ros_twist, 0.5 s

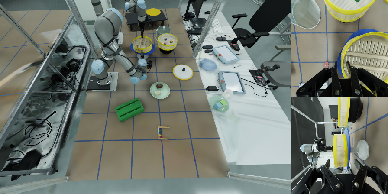R 397 -128 155, 0 100 0, -1 0 -100, 88. L 398 131 195, 0 0 -100, 1 -100 0, 36. Camera 424 -1125 998, 0 49 -87, 100 -1 -1

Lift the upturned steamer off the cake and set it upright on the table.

right_twist: {linear: {x: 0.000, y: 0.000, z: 0.000}, angular: {x: 0.00, y: 0.00, z: 0.00}}
right_gripper: {position: 0.087}
left_twist: {linear: {x: 0.000, y: -0.001, z: 0.000}, angular: {x: 0.00, y: 0.00, z: 0.00}}
left_gripper: {position: 0.000}
